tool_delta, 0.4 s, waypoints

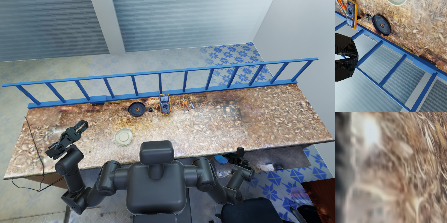R 484 1424 479, -35 62 71, 94 25 25, 34. L -504 943 495, 20 47 86, -56 -67 49, 0. Camera 1292, 0 85 52, 100 0 0

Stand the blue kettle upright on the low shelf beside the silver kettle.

R496498490501499501501 L499499500500500500500
